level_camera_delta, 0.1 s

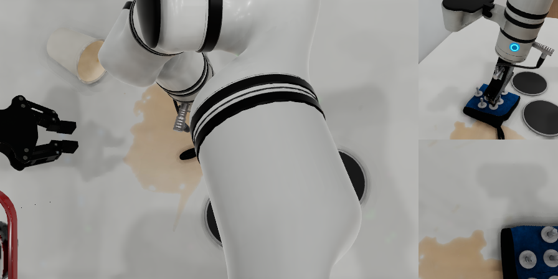R -109 815 428, 8 97 21, 95 -1 -32, 3. L -288 707 361, 75 64 15, 19 0 -98, 20. Camera 871, -14 89 43, 99 15 0

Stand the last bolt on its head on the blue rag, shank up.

R501506500500500500497 L494499500500499500499
